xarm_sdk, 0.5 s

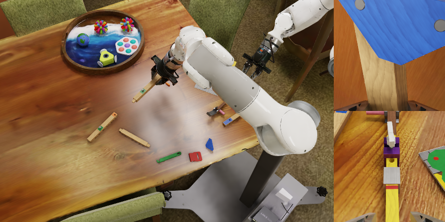R 312 -164 59, -1 78 -63, 100 1 0, 24. L 565 169 131, 37 28 -88, -92 2 -38, 24. Camera -33 693 1204, 36 -36 -86, -71 -70 0
right.set_servo_cartesian([311.6, -164.0, 59.2, 179.9, -51.1, 90.7])
right.set_gripper_position(247)
left.set_servo_cartesian([565.0, 168.7, 131.0, -156.6, 15.4, -84.9])
left.set_gripper_position(253)

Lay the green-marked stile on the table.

right.set_servo_cartesian([311.6, -164.0, 59.2, 180.0, -51.1, 90.6])
right.set_gripper_position(256)
left.set_servo_cartesian([559.0, 165.0, 137.9, -156.5, 15.3, -85.5])
left.set_gripper_position(0)
